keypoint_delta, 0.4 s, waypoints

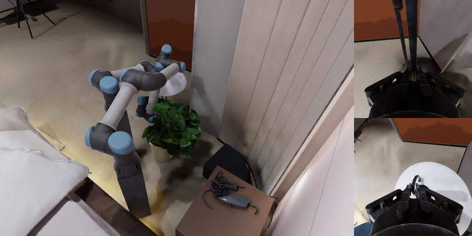R -125 1081 1700, -17 81 55, 95 29 -14, 13. L -139 1454 1657, 62 52 59, 69 0 -72, 12. Camera 1660, 0 72 70, 100 0 0

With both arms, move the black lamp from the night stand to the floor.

R501510498512506498488499501 L499505501492498512508498494
